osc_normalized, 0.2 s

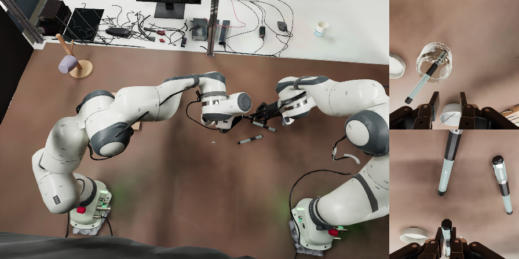R 467 -249 81, 5 64 -76, -100 8 0, 13. L 421 -3 160, 32 35 -88, -74 67 0, 33. Camera -146 23 1168, 43 3 -90, 8 -100 1

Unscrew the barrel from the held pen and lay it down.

[-0.093, 0.129, 0.063, 0.004, 0.003, 0.021, 1.00, -0.066, 0.009, 0.023, -0.100, 0.077, 0.193, 0.26]
